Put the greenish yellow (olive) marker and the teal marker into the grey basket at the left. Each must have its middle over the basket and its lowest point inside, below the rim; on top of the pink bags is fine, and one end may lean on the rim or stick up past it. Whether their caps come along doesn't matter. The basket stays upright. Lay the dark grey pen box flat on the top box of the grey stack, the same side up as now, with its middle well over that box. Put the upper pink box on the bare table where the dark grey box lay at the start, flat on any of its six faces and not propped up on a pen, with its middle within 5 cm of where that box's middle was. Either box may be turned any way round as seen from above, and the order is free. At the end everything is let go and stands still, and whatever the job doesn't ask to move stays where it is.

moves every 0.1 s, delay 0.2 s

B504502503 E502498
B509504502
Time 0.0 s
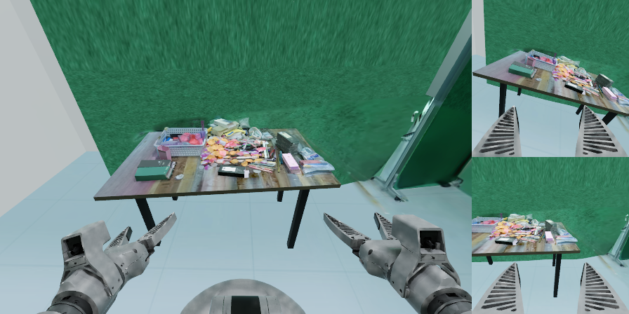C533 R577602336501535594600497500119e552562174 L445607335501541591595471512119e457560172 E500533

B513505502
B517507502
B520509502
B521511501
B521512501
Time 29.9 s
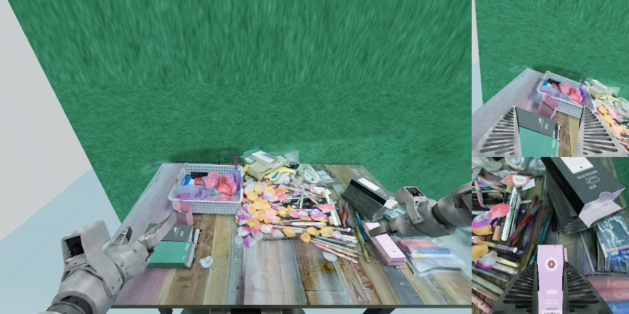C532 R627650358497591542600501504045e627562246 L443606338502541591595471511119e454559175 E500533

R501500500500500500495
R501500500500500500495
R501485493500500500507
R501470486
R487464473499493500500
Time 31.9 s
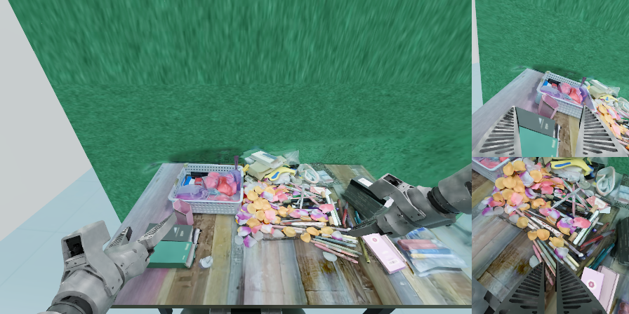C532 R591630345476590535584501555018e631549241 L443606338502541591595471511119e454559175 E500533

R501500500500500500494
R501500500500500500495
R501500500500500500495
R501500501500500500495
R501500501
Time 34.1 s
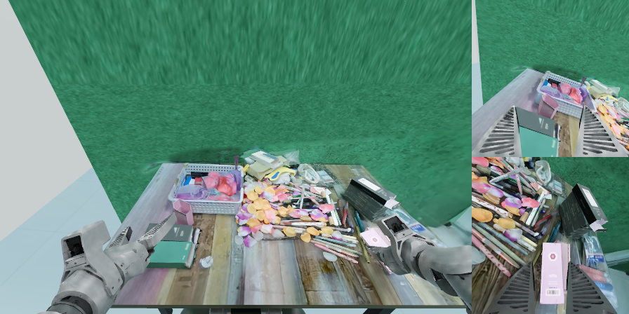C532 R615640342528573563588454514064e621564217 L443606338502541591595471511119e454559175 E500533

hold
hold
R503509502
R507515503501499501500
R509516503
R505512498
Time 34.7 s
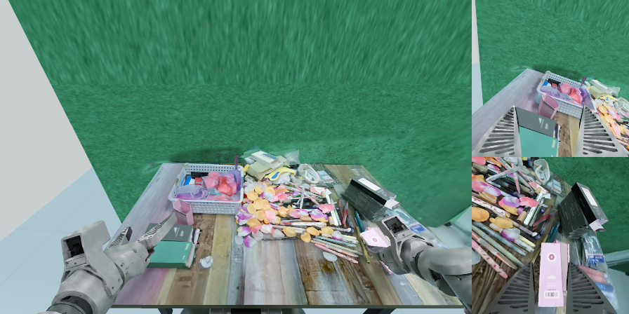C532 R617642344527572564588454514065e621564217 L443606338502541591595471511119e454559175 E500533

R504509499
R504509500
R504509500
R503507500
R503506501
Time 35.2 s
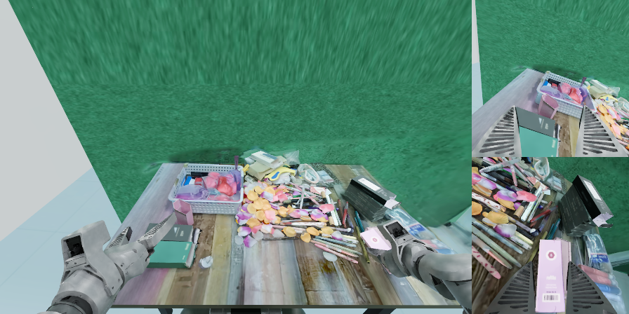C532 R619648344527572564588455514065e621563217 L443606338502541591595471511119e454559175 E500533

R503505501
R503504501
R502504502
R502504501
R501501502
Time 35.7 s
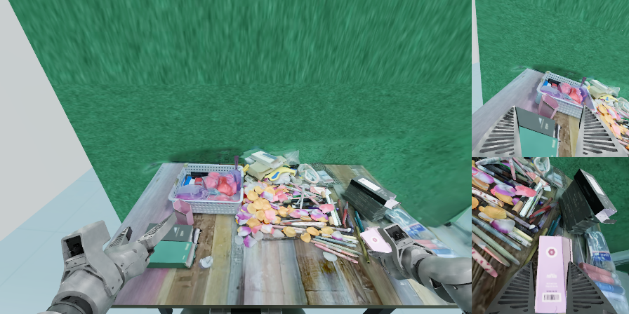C532 R620651344527573563588455515065e621563217 L443606338502541591595471511119e454559175 E500533

hold
hold
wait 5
R500500500500500500495
R500500500500500500495
R500500500500500500491
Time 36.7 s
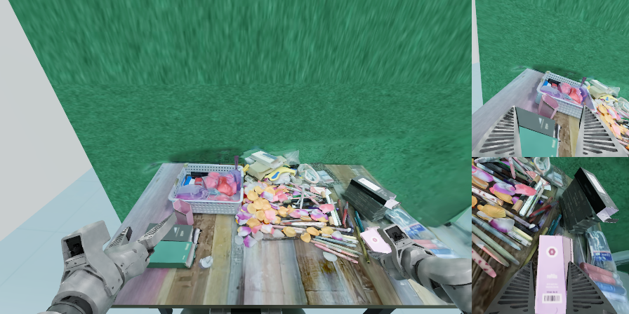C532 R621651344527572564588455515064e621563217 L443606338502541591595471511119e454559175 E500533

R500500500500500500491
R500500500500500500491
R500500500500500500491
R500499500500500500491
R500499500500500500491
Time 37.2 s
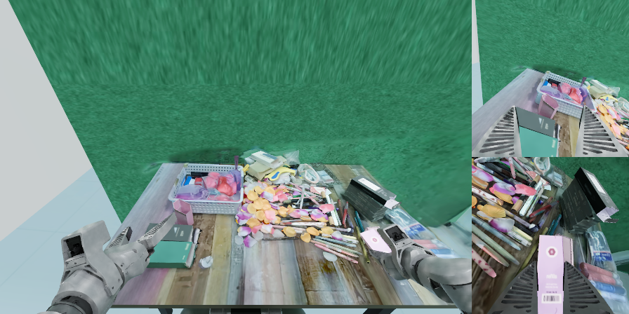C532 R621651344527572564588455515047e621563217 L443606338502541591595471511119e454559175 E500533

R500500500500500500495
R500500500500500500495
R496485499500500500495
R492471498500500500506
R473466494498490503500
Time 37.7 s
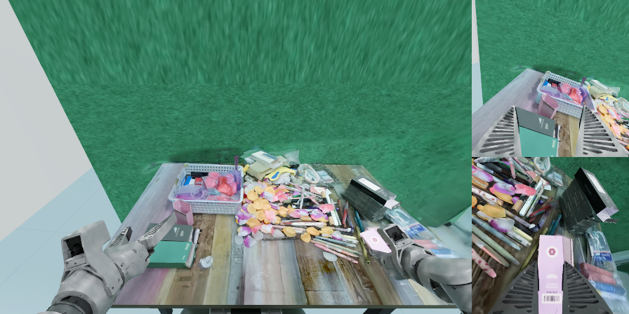C532 R620648345527572564588455514046e622562216 L443606338502541591595471511119e454559175 E500533

R456469491496481507500
R444486485493476509500
R441499483492474509500
R440502487492473509500
R443503490492474508500
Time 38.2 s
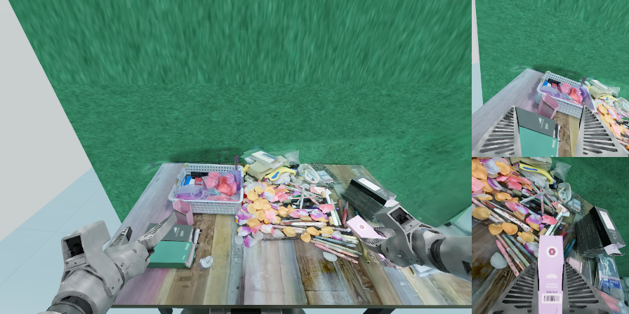C532 R598634345497576565583466544046e625553216 L443606338502541591595471511119e454559175 E500533

R446503493491474507500
R446501494491473507500
R445499496491473506500
R444499497491473504500e507492559
R441502499491473503500e503498569
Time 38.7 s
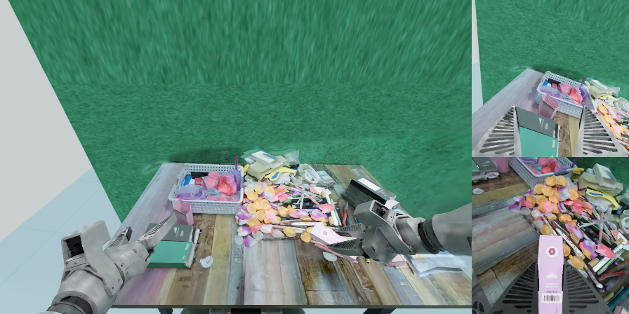C532 R570635341460582541557487581046e630547228 L443606338502541591595471511119e454559175 E500533

R441502504492474502500
R453504515496480501500e491540560
R456511519498482501500e481560551
R461515520499485501500e478561542
R461515521501487502500e477557536
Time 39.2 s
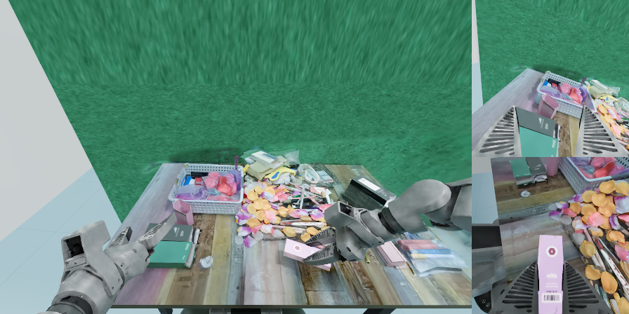C532 R553644335449584517533502594046e630552247 L443606338502541591595471511119e454559175 E500533

R466508523502490502500e479544529
R477498524504495502500e485528519
R492493517503499501500
R499499503
hold
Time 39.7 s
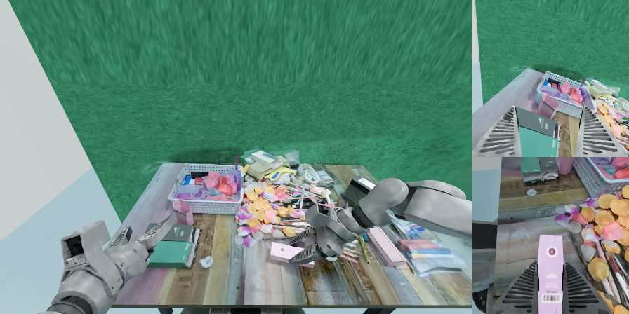C532 R543649340446583511522501598046e625566254 L443606338502541591595471511119e454559175 E500533

hold
hold
R500503500
R500505500
R499505500
R499504501
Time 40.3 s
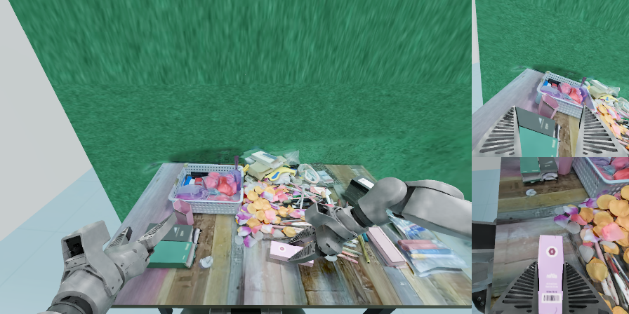C532 R543650340446584511522502598046e624568255 L443606338502541591595471511119e454559175 E500533

R499504501501501501500e494511494
R498505501e493512494
R496507494
R498506495
R500507497
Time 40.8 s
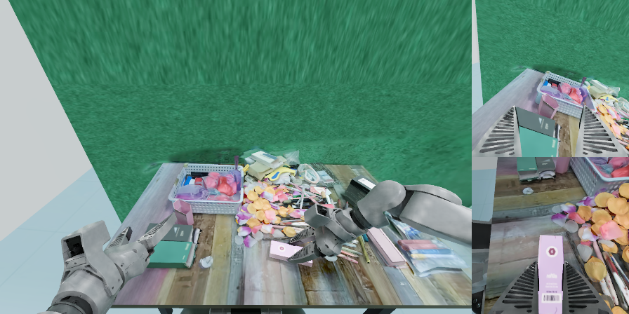C532 R543652341446583512523501597046e622571253 L443606338502541591595471511119e454559175 E500533

R499508497
R499507498
R499506499
R499503500e495507498
Re496506499
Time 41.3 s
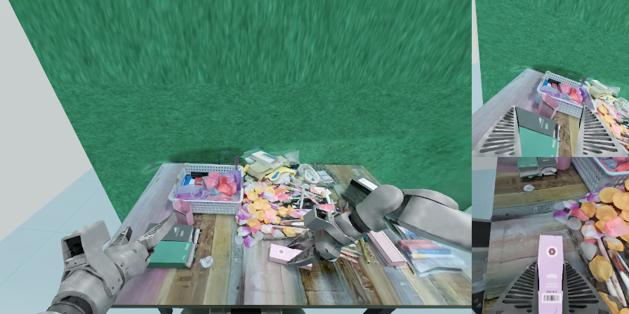C532 R543655340446583512523501597046e622572253 L443606338502541591595471511119e454559175 E500533

R498501497
R500502497
R500501498
hold
hold
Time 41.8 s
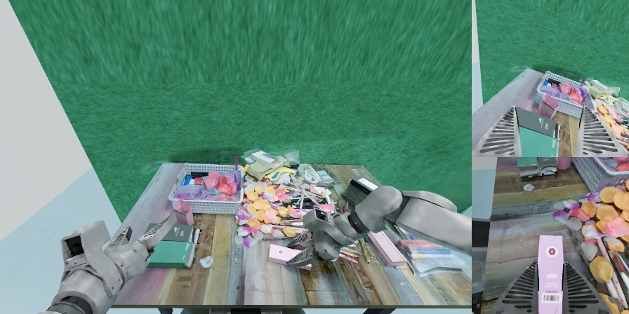C532 R543655340446583512523501597046e621573252 L443606338502541591595471511119e454559175 E500533

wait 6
R500500500500500500518
R500500500500500500518
R500500500500500500512
hold
hold
hold
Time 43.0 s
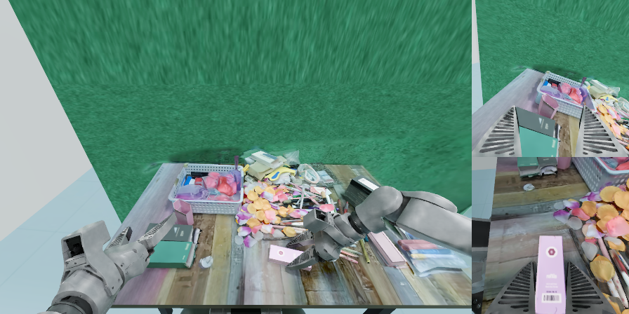C532 R543655340446583512523501597062e621572252 L443606338502541591595471511119e454559175 E500533

hold
R503485499
R506471499
R520464498499508499500
R532462498499516500500
R540481493497522499500e500501462
R541499487495526499500e488519459
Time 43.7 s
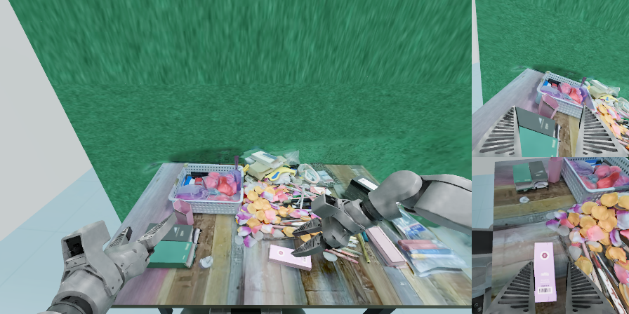C532 R550637345447582521535498594062e623569248 L443606338502541591595471511119e454559175 E500533

R538504492496529500500
R538505496497529500500
R536504499497529500500
R536503502497529499500
R535500506497529499500
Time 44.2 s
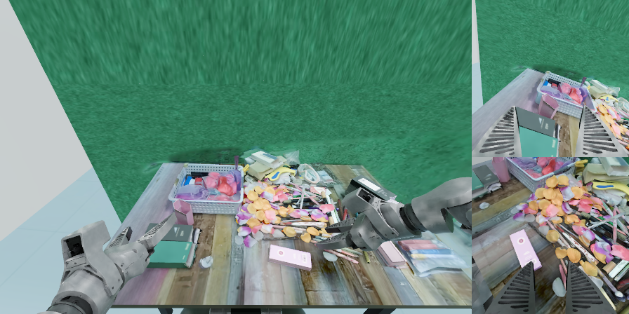C532 R572636343464585539575501566062e619574236 L443606338502541591595471511119e454559175 E500533

R539499508497529498500
R549499509496532496500e514485511
R558500508494537496500e515482511
R566500508492542496500e521472512
R574501508490546496500e526462513
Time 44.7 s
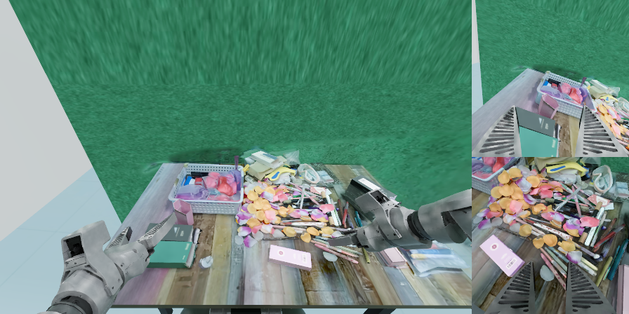C532 R583637345480586546594503535062e619574237 L443606338502541591595471511119e454559175 E500533

R574508503488544497500e526459514
R572515498487540497500e523460514
R554518497491527497500e516470511
R529516500496513498500
R510514499498505500500
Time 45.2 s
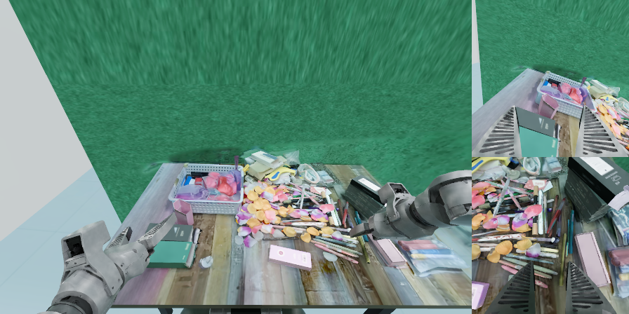C532 R608640348506592539598502481062e626563241 L443606338502541591595471511119e454559175 E500533

R505508501
R503502503e503493502
R501500503e503493502
R502501501
hold
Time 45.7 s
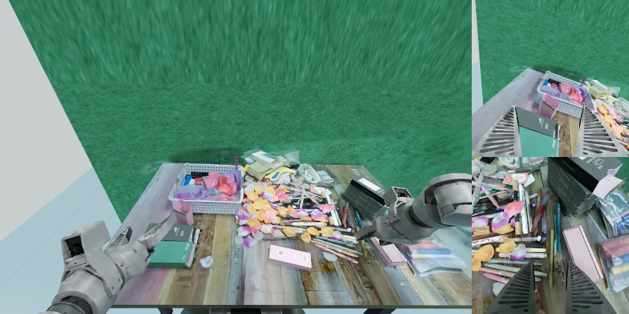C532 R610644348507593537597502477062e628560242 L443606338502541591595471511119e454559175 E500533

hold
hold
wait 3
R501509500500500500495
R502516500500500500495
R502516501500500500491
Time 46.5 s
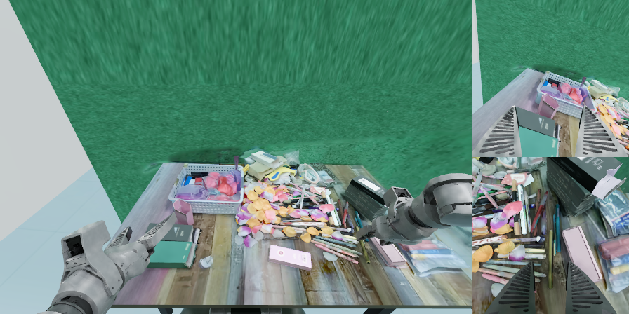C532 R611647347507593536597501477061e628559242 L443606338502541591595471511119e454559175 E500533

R501507502501500500491
R501505503501500500491
R500507502501500500491
R499508501500500500491
R499505502500501500491
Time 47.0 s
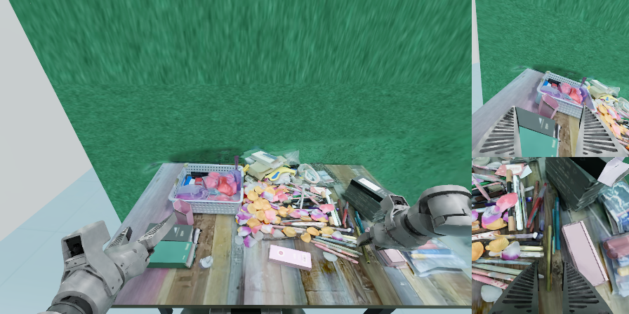C532 R611653347508593537598501478043e628561241 L443606338502541591595471511119e454559175 E500533

R500503503501501500491
R501503503501500500491e497508499
R500505501500500500491
R499504501500500501494
R500501502
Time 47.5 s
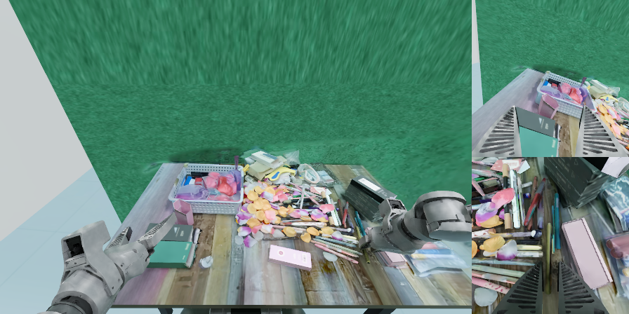C532 R611656347508593536597501477025e627562241 L443606338502541591595471511119e454559175 E500533

hold
hold
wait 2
R498500501500500500495
R497500502500500500495
R498500501500500500492
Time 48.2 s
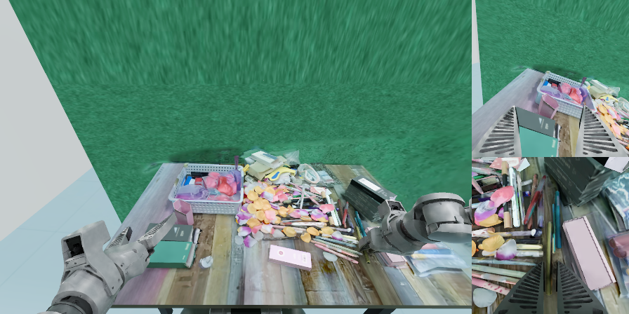C532 R611657347507593537597501477020e627563241 L443606338502541591595471511119e454559175 E500533

R500499502501500500492
R500499501500500500494
R499499500500500500495
R499500500500500500495
R500500500500500500495
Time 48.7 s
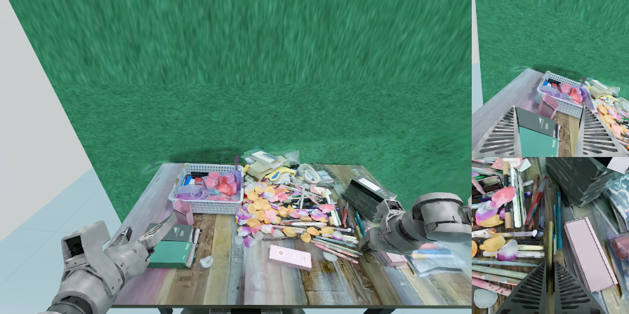C532 R611657347507593537597501478012e627563241 L443606338502541591595471511119e454559175 E500533

R501499500500500500506
R500483500
R500467500
R492454499499495499500
R484446500499490498500
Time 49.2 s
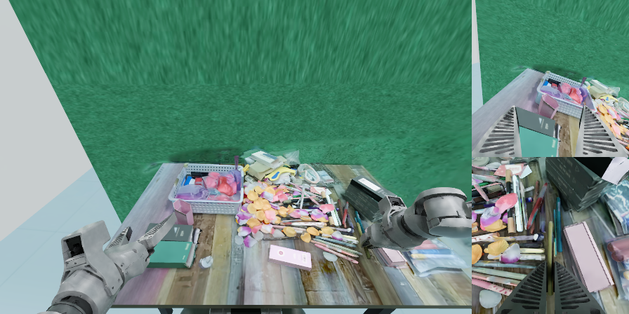C532 R611649349507592538597502477011e628560244 L443606338502541591595471511119e454559175 E500533

R468452510499485497500
R455463516499481496500e511452539
R448469527501479496500
R445474534503479496500
R432470546504475497500e482526569
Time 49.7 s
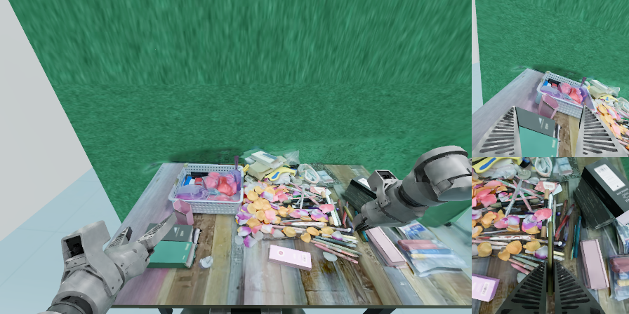C532 R595633351501594534600498501011e631550254 L443606338502541591595471511119e454559175 E500533

R414466555506468497500e475520584
R399464561506462496500e465518596
R391461566508457495500e454515604
R388461568509455494500e443510606
R391463565509455494500e440497599
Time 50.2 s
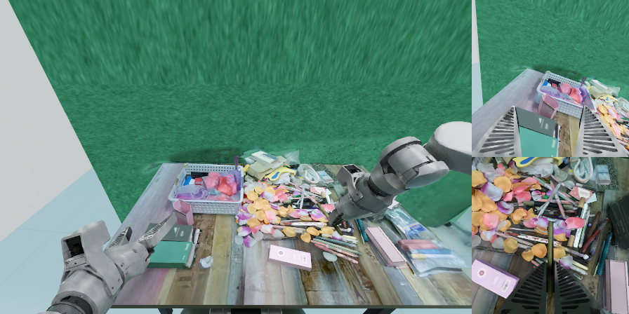C532 R574632360493594532596498528011e624554275 L443606338502541591595471511119e454559175 E500533

R402468555508461496500e449477581
R421475542506471498500
R433482536505476499500
R433487531504476499500
R431489529503476499500
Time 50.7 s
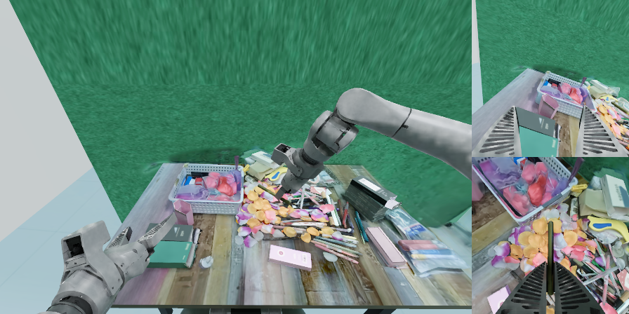C532 R533625384480592532563487577011e603550307 L443606338502541591595471511119e454559175 E500533

R428489529503476500500e462465531
R429486532504478501500e459466527
R431484535505479501500
R431489531504482501500
R430493528503484501500
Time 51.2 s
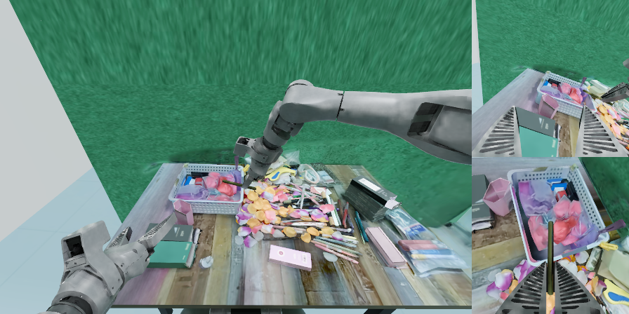C532 R502624398470592526528483594011e583539321 L443606338502541591595471511119e454559175 E500533

R441502522502491500500
R451509517501496500500
R469517509
R482524501
R493520498e489517495
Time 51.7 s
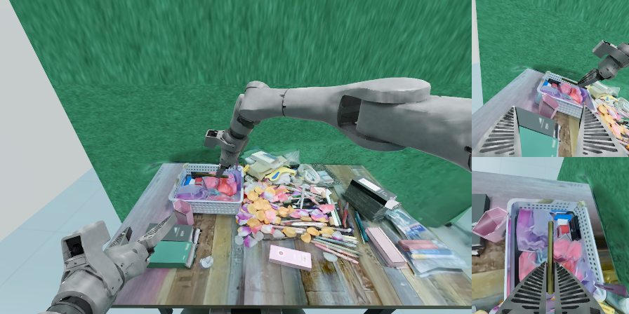C532 R478625410467591524515480597011e560538325 L443606338502541591595471511119e454559175 E500533

R496515496e495513496
R498511495
R499506497
R499503498
R499503498
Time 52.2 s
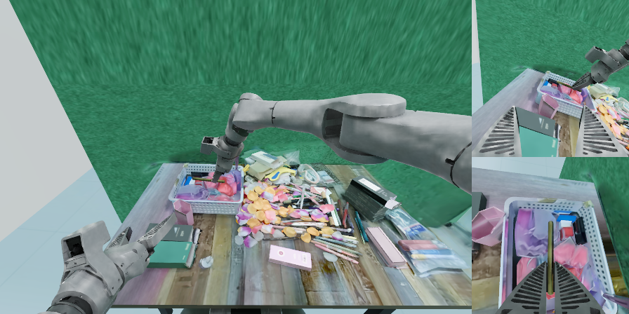C532 R476631410467591524515480597011e554542324 L443606338502541591595471511119e454559175 E500533

R499503498
R499502499
hold
hold
hold
hold
